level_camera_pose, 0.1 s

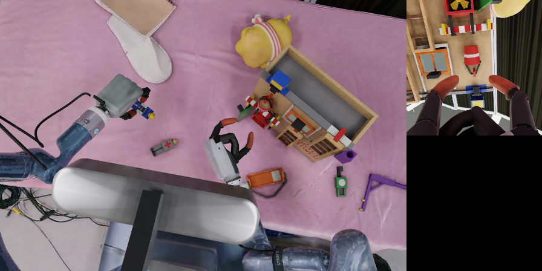R 95 898 187, 65 9 76, -75 -9 66, 42, tips 29 98 121, 23 133 140, 4 69 73, -14 77 67, -32 79 67. L -178 988 266, 19 98 0, 59 -11 80, 25, tips -18 95 115, -2 118 148, 7 71 81, 25 77 72, 45 80 77. Camera 1111, 0 98 18, 100 0 0
R524724297565509576425491566042t500500500i500500500m500500500r500500500l500500500 L456747316519598500559489580025t500500500i500500500m500500500r500500500l500500500

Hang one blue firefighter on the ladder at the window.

R523725293559502581419492559049i500499500 L461745313525597497564486576000
